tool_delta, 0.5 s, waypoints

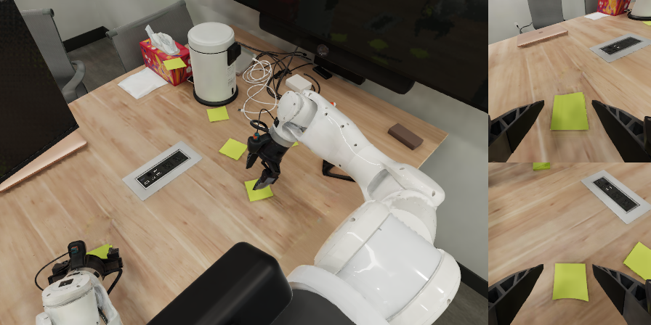R 31 734 558, -47 87 -17, -26 5 97, 80. L -376 749 315, -31 66 68, 94 11 33, 80. Camera 815, 0 77 64, 100 0 0

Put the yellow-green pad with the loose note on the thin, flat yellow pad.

R477505504504497506500 L499500500
